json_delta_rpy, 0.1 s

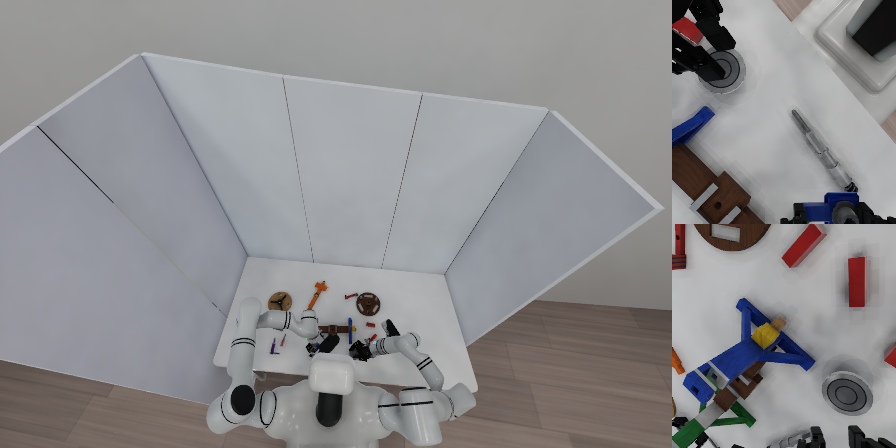R 233 -93 81, 7 58 -81, -72 -53 -45, 28. L 262 79 80, 0 0 -100, -71 70 0, 49. Camera -51 -41 1334, 63 2 -77, 2 -100 -2

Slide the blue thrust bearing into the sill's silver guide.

{"right": {"grip": 0.45}, "left": {"position": {"x": 0.7, "y": -0.5, "z": 0.6}, "rotation": {"roll": 0.0, "pitch": -0.1, "yaw": -11.4}, "grip": 0.11}}
